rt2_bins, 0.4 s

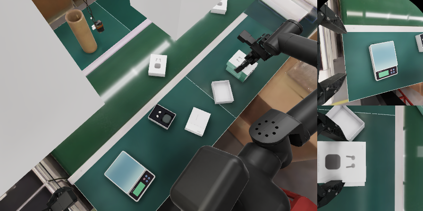R 251 -686 97, 20 0 -98, 1 -100 0, 98. L 341 334 160, -3 -37 -93, -100 9 0, 108. Camera 166 59 1075, 24 -25 -94, -72 -69 0

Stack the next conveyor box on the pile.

0 128 104 117 128 128 128 32 128 128 128 128 128 128 0
